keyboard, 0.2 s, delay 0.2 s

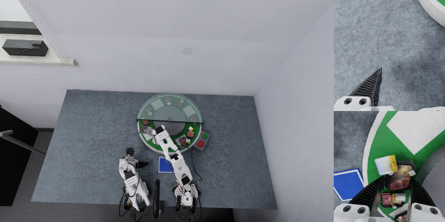R -14 913 307, 2 100 1, 27 -1 96, 36. L -172 934 214, -25 78 57, 96 27 5, 113. Camera 974, 2 89 46, 100 -2 0

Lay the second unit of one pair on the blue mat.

R> r1 x12
